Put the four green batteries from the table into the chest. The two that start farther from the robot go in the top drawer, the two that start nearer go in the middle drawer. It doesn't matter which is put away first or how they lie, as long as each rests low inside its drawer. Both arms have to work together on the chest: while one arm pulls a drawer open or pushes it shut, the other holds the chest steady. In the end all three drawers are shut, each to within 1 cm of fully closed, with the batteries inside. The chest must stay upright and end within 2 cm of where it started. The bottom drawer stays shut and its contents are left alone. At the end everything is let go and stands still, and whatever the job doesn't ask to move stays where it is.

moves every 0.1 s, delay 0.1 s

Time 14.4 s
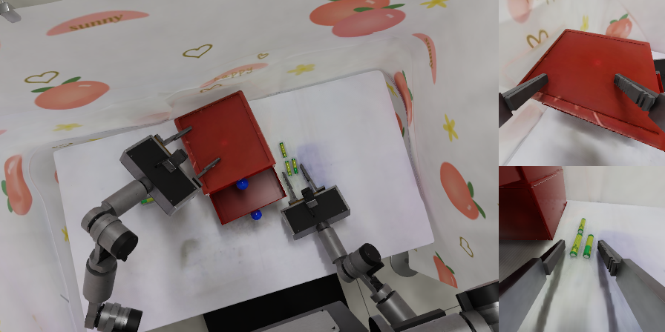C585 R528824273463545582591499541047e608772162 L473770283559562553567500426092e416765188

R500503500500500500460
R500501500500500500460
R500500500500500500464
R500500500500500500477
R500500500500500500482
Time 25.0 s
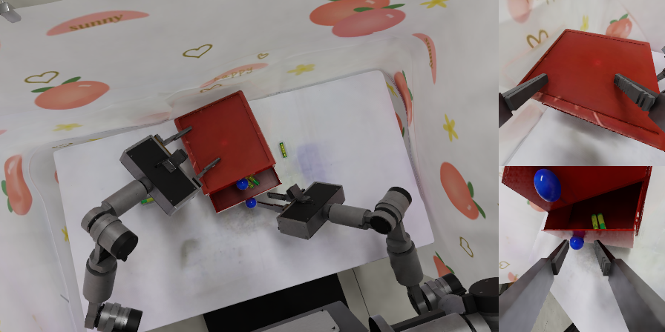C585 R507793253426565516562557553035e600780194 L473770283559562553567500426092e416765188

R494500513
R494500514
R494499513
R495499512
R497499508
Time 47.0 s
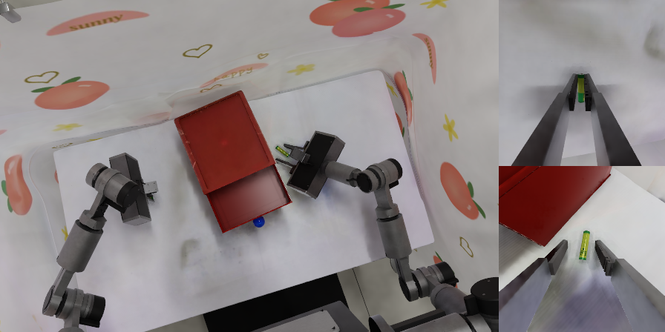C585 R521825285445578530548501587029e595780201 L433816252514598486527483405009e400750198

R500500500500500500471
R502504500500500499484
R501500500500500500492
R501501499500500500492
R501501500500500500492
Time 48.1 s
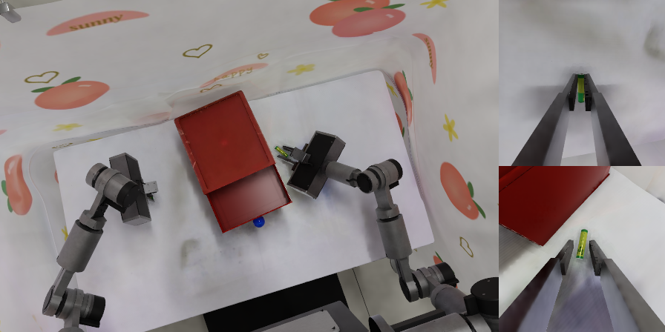C585 R521825285445578530549501587023e595780201 L433816252514598486527483405009e400750198

hold
hold
R500501500
hold
R500501500
hold
R500502500
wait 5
R501501500500500500477
R500501500500500500477
R501500499500500499487
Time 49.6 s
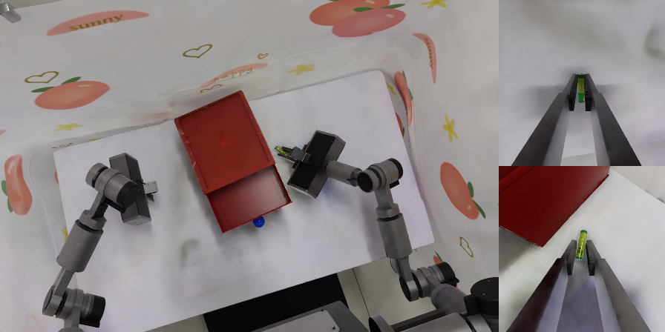C585 R521825285445578530549501587010e595780201 L433816252514598486527483405009e400750198

R501498500501500500491
R501500500500500500491
R501500500500500500491
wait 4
R500494500
R500489500
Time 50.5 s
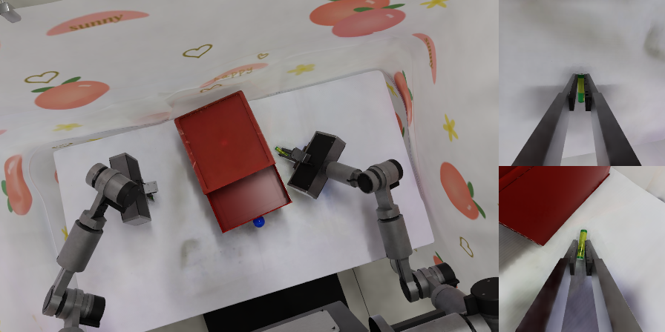C585 R521825284445578530548500588010e595780201 L433816252514598486527483405009e400750198

R500486500500496497492
R499486499499492495492
R499489501500493497492
R500489501500493496492
R500488500500491495492
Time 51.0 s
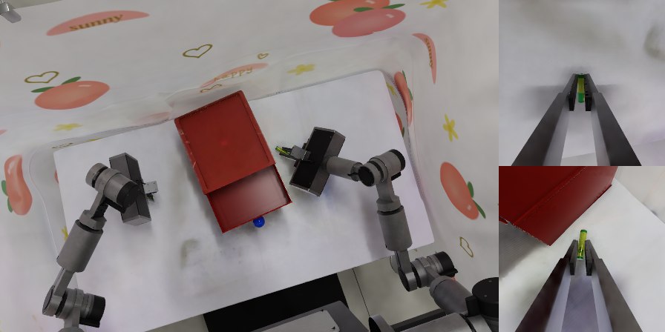C585 R522819283448583522539499592010e594779208 L433816252514598486527483405009e400750198

R499489501500494497492
R500496501
hold
hold
hold
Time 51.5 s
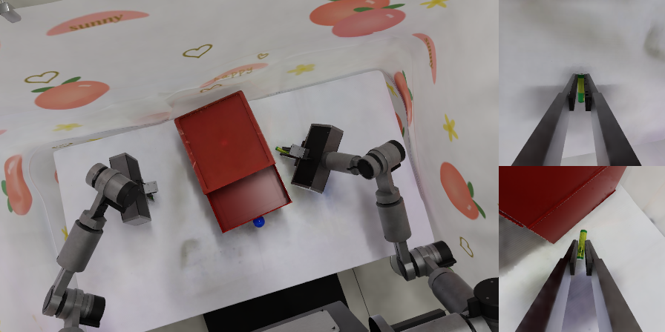C585 R521816284449584520534497594010e593779213 L433816252514598486527483405009e402747201

L517482505501502497492e505495507
L555435513504509491492e517481523
L588386511508518485492e530464537
L594365495510525486492e538453540
L574380478510526491492e537452534
L543423478507519496492e525466520
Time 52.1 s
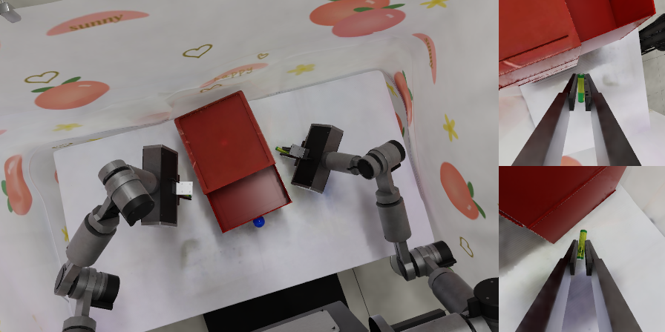C585 R521816284449584520534497594010e593779213 L471764251530595491491493401009e412735212

L515470490503508499492e511486508
L503494498
hold
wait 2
L517514504499500498492e509507498
L554544509496499494492e529521494
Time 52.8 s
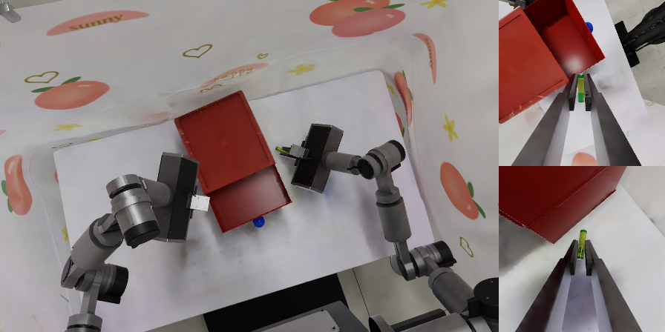C585 R521816284449584520534497594010e593779213 L476759249531595491485495401009e420730215

L579566509496499492492e544530489
L565555504498500494492e538524489
L529524500e517511494
L506504500
hold
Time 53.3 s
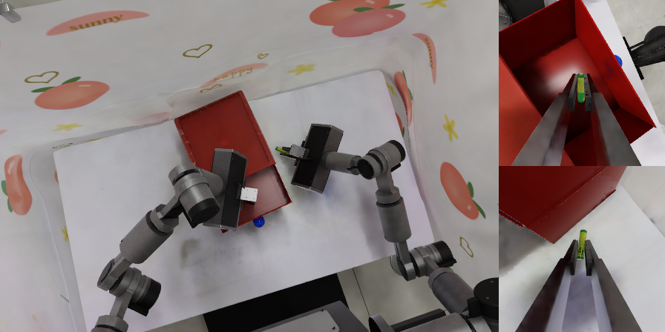C585 R521816284449584520534497594010e593779213 L501779251539591487485492401009e432739212

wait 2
L500506500500497499492
L499511500500494498492
L499512499499494498492
L499509499499496499492
L499507500
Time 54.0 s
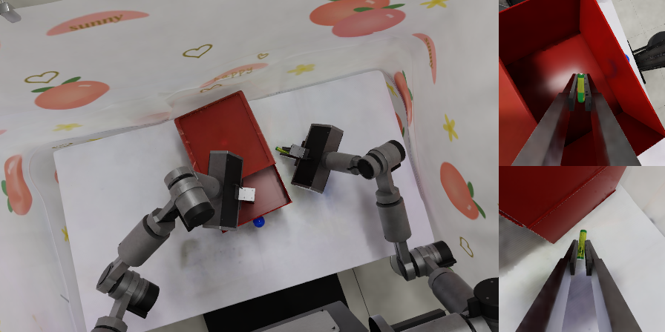C585 R521816284449584520534497594010e593779213 L500782251542590489492492401009e431742210

L500506500
L500503500500500500526
L500501500500500500527
L500500500501500500519
L500500500501500500506
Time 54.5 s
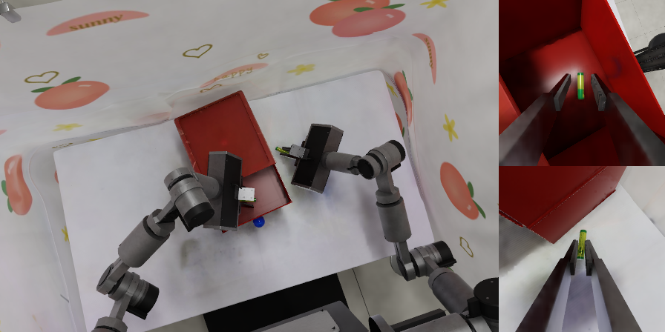C585 R521816284449584520534497594010e593779213 L500784251542590490492492401035e430743209

hold
hold
hold
L498494499500498495500
L497488499499496491500
L496488499499496491500
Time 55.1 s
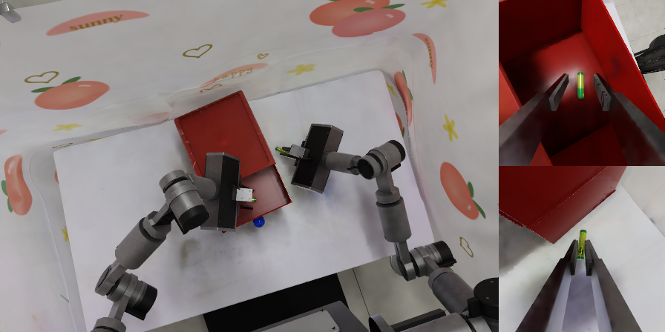C585 R521816284449584520534497594010e593779213 L499782251547588491494493400035e428746207

L496488499500496490500
L496488499500496490500
L496488499500496490500
L498493500500498495500
hold
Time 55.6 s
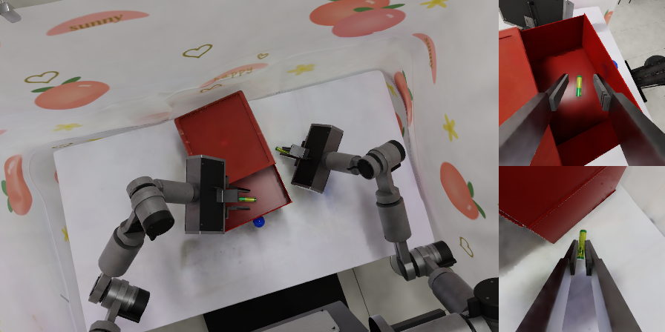C585 R521816284449584520534497594010e593779213 L497776251561579494500493400035e423751204

hold
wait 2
L500488504503500496500e497500500
L500463512509501489500e491498501
L499458514510501489500e490496502
L499479508505500495500e495497501
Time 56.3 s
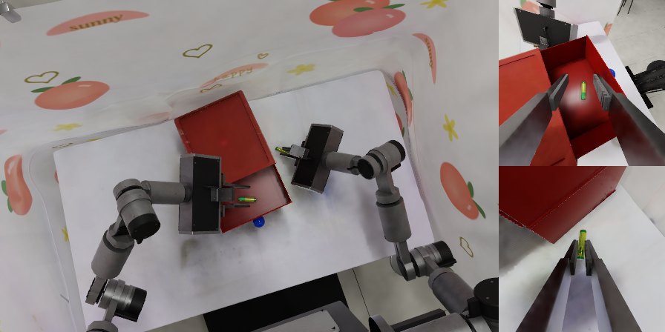C585 R521816284449584520534497594010e593779213 L498765254569572501499502400035e421751203

L500496502
hold
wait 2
L494499518500492497500e499504496
L475498559500473491500e497512489
L451501585500459487500e496518483
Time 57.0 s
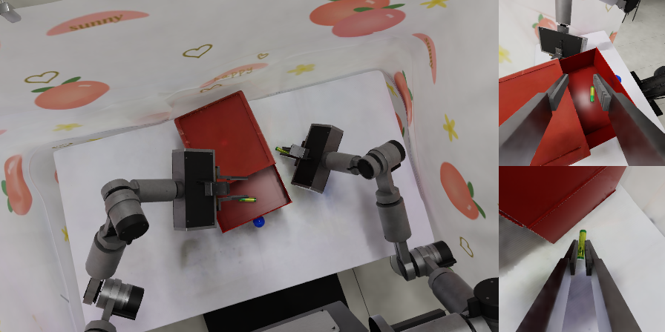C585 R521816284449584520534497594009e593779213 L494762266573567514516503401035e420751202

L451504568500466490500e497516485
L475504528500485496500e499507493
L495501505
hold
hold
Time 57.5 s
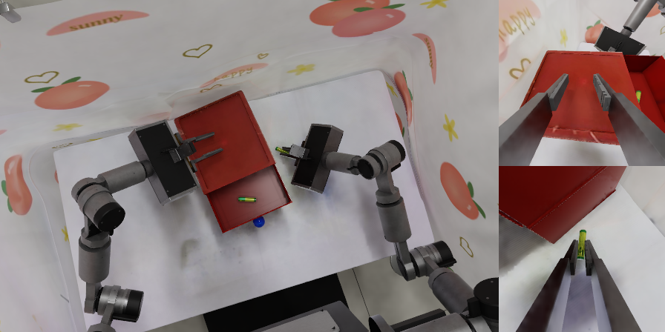C585 R521816284449584520534497594009e593779213 L481764284571561536545501411035e419756197

hold
L499508499e499503497
L496522498e498510490
L496525497e499511489
L498514498e500506494
L499503500
hold
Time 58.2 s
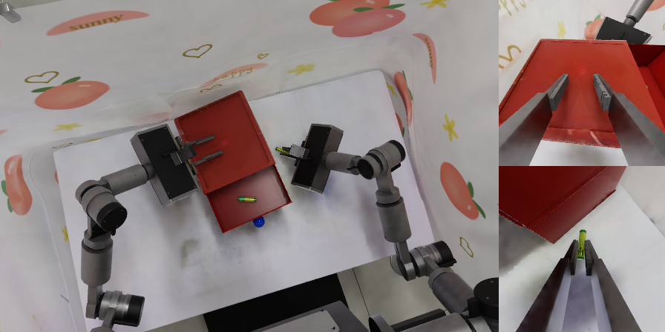C585 R521816284449584520534497594009e593779213 L480770283571560536545500411035e419759195

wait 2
R499495500e500500500
R498482500502501503492e499500498
R497465499503503507492e500501494
R498452498504505510492e499501492
R500443495505506512492e499501490
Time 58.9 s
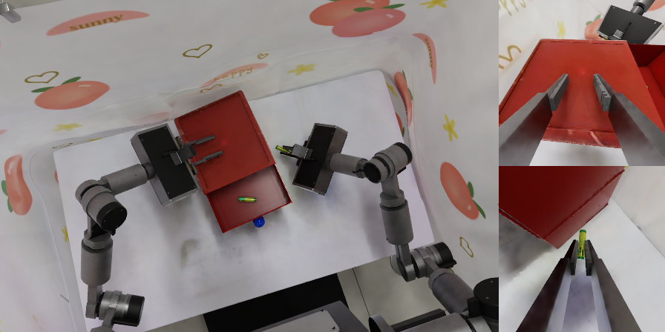C585 R521803284443578526538497593009e593779211 L480770283571560536545500411035e419759195

R503438491506506512492e499501489
R506438488507506512492e499501489
R508442485507505511492e499501489
R510449483506504509492e498500490
R510457484505504508492e498500492
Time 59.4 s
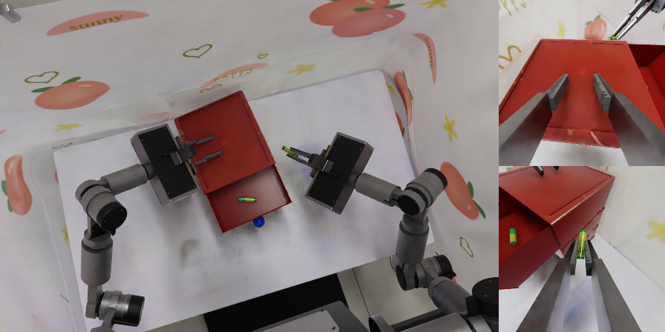C585 R524772278432561541548495588009e593779206 L480770283571560536545500411035e419759195

R509469486504503506492e500500492
R505483491503502503492e500500495
R502494497e500500498
hold
hold
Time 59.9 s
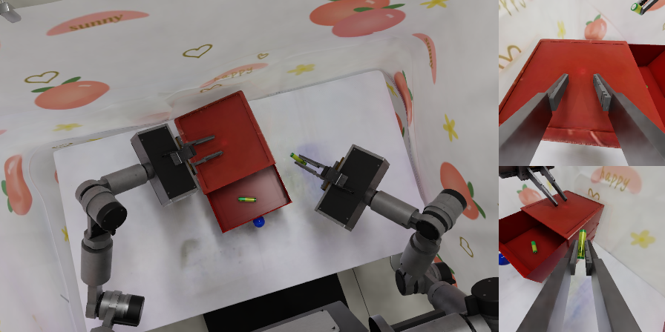C585 R526763274430555545551494586009e592779205 L480770283571560536545500411035e419759195

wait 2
R492500497500497500492e498500505
R471503488499489499492e495499514
R449507476499480497492e492497525
R438513465499475494492e490494533
R439521459499472490492e488492538
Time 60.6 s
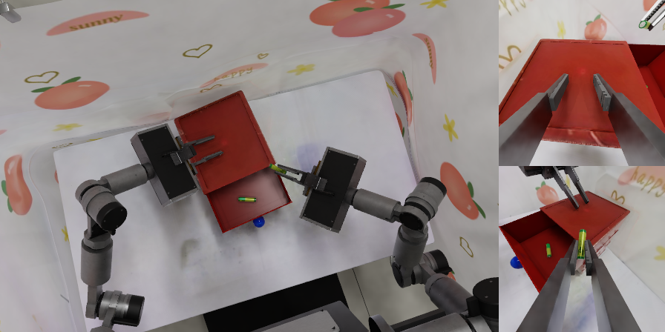C585 R508767264424559526527494596009e590778212 L480770283571560536545500411035e419759195

R449529459500473487492e488489539
R464533464501477486492e491489535
R478531474501483487492e493490528
R490520487501490491492e496493518
R497508496501497497492e499497507
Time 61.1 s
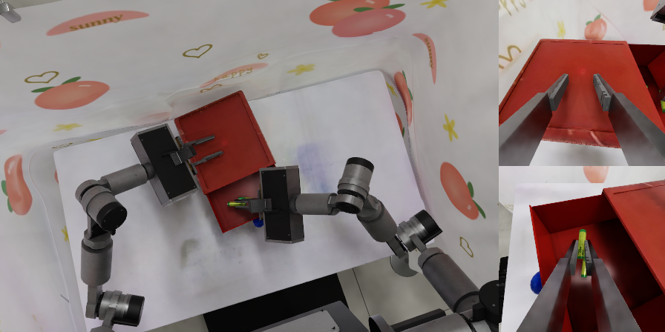C585 R491782248434576499490493599009e585774227 L480770283571560536545500411035e419759195

hold
hold
hold
hold
R498503501497500498492
R496506501494501495492
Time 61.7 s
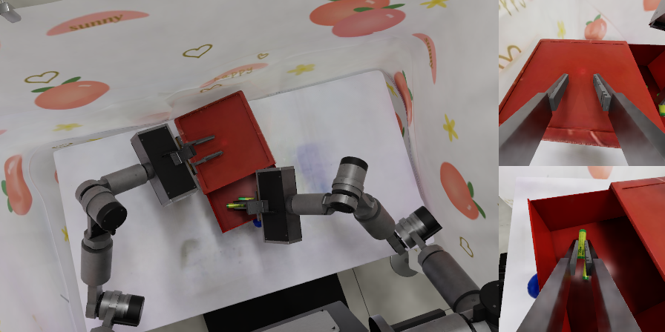C585 R491783248435576497489494599009e584772229 L480770283571560536545500411035e419759195

R495506501493502495492
R495506501493501495492
R496506501496501497492
R497505501
R498503501500500500527
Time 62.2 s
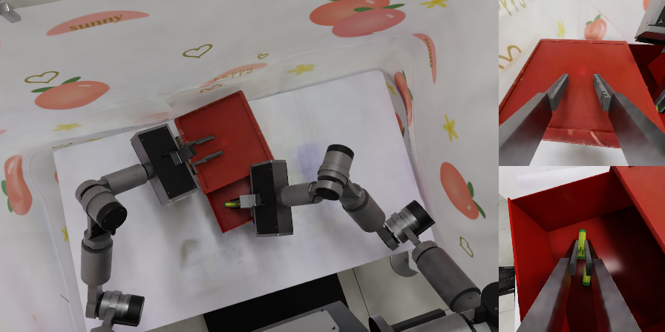C585 R488785249440580492492503600009e580770232 L480770283571560536545500411035e419759195

R499500500500500500527
R500500500500500500520
R500500500500500500507
hold
hold
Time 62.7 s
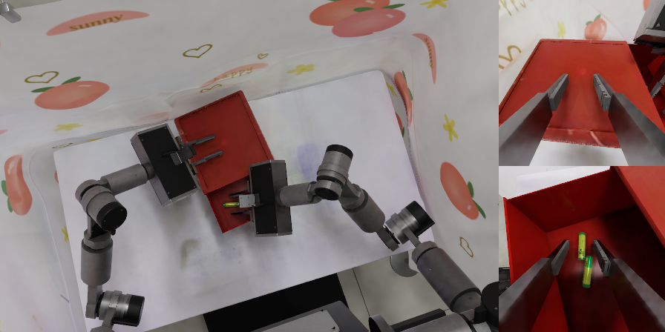C585 R488786249440580492492504600035e580770232 L480770283571560536545500411035e419759195

hold
R502494500497500500500
R503488499494501501500
R503487499494501501500
R504488499493501501500
R504487499493501501500
R503487499494501501500
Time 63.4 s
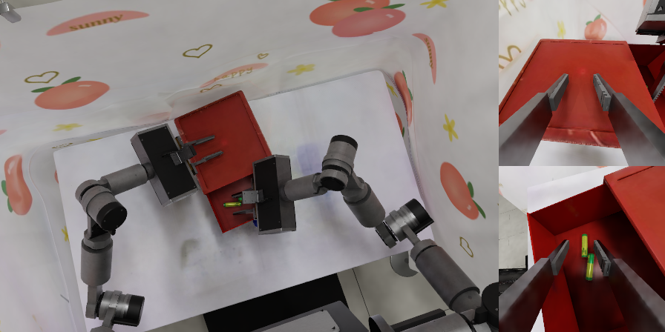C585 R490780248439578484493515599035e578769233 L480770283571560536545500411035e419759195

R501492500497501500500
R501498500
hold
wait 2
R507477499498501504500e500496506
R523439496497502509500e499490516
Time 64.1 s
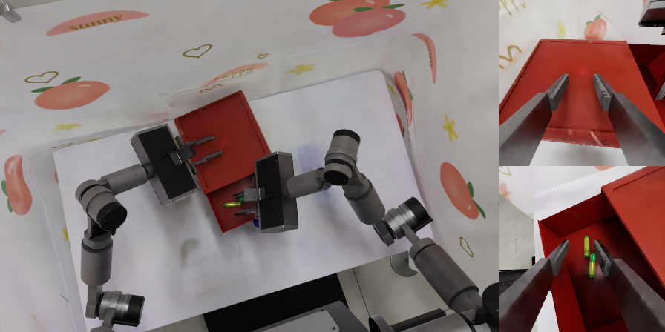C585 R492774247437576481494519598035e577767235 L480770283571560536545500411035e419759195

R528436496498501510500e499488518
R515469498500500505500e500494509
R504494500
hold
hold
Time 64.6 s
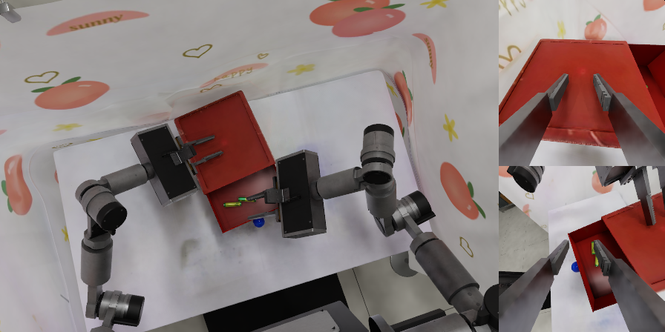C585 R499758246431569481493520598035e578766238 L480770283571560536545500411035e419759195

hold
R516515486493501496500e507509490
R547540458481502487500e520522473
R555543452479501485500e523523469
R529521475489500492500e512512484
R506504495
hold
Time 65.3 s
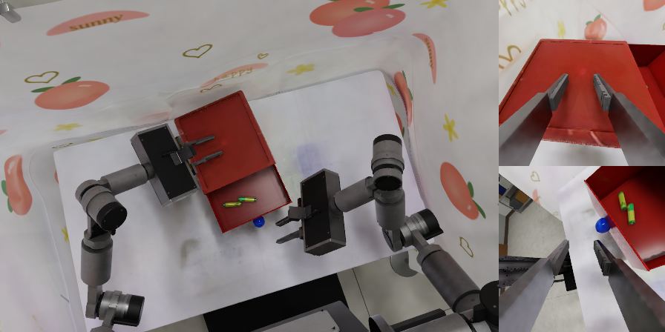C585 R515771232442574466501542591035e584772230 L480770283571560536545500411035e419759195

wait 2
R500506501499500501500
R500512503498501501500
R501514503497502500500
R501513503
R498507508
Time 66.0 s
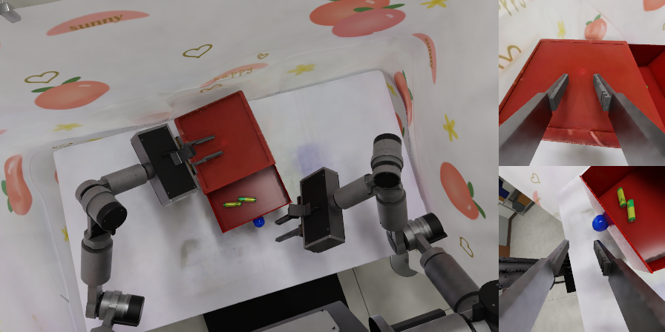C585 R515775233440572465501544590035e586773229 L480770283571560536545500411035e419759195

R495502512
R494500513
R494500513
R494500513
R494500513
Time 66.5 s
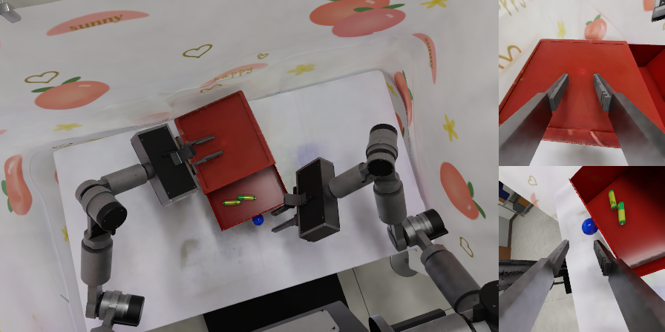C585 R512776239440572464501545589035e586772231 L480770283571560536545500411034e419759195

R495500512
R495500512
R495500513
R494500513
R494500513
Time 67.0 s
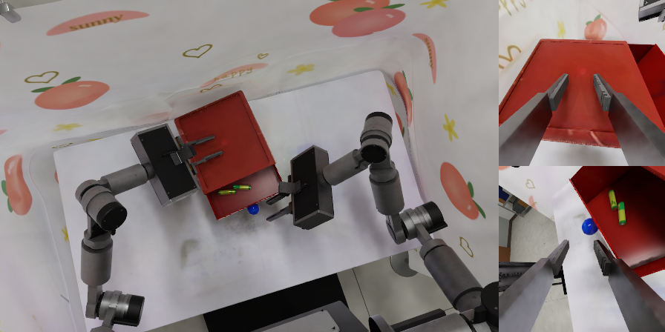C585 R509776246440572464501545589035e585769236 L480770283571560536545500411034e419759195

R494499513
R495499512
R495500513
R494500513
R494500513
